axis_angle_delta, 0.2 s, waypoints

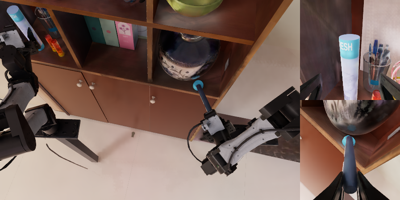R 49 -227 86, 91 18 -37, 36 -79 49, 19. L 307 511 208, 94 34 -4, 34 -94 0, 76. Camera -253 0 918, 39 1 -92, 3 -100 0

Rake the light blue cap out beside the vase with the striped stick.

right position: 0.0 -1.0 0.5; rotation: -0.93 -0.11 -0.36 2.9; gripper: 0.0
left position: 0.0 0.1 -0.1; rotation: 0.62 0.55 -0.56 0.5
